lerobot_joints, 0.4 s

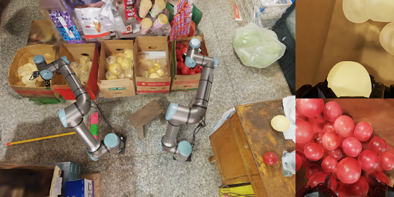R joints 81 -72 57 -80 -89 -140, 644 -259 209, 7 -1 -100, -75 -66 -5, 80. L joints 131 -59 54 -79 -78 -245, 388 887 94, -20 9 -97, 94 29 -17, 75. Camera -326 -33 1596, 41 5 -91, 11 -99 0
{"right_j1.pos": 81.0, "right_j2.pos": -72.2, "right_j3.pos": 57.4, "right_j4.pos": -79.6, "right_j5.pos": -89.5, "right_j6.pos": -139.9, "right_grip.pos": 91, "left_j1.pos": 131.2, "left_j2.pos": -59.2, "left_j3.pos": 53.9, "left_j4.pos": -79.3, "left_j5.pos": -78.2, "left_j6.pos": -245.3, "left_grip.pos": 86}

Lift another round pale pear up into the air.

{"right_j1.pos": 81.1, "right_j2.pos": -72.5, "right_j3.pos": 57.7, "right_j4.pos": -79.7, "right_j5.pos": -89.7, "right_j6.pos": -139.6, "right_grip.pos": 90, "left_j1.pos": 130.8, "left_j2.pos": -58.0, "left_j3.pos": 45.7, "left_j4.pos": -72.9, "left_j5.pos": -78.8, "left_j6.pos": -244.1, "left_grip.pos": 52}
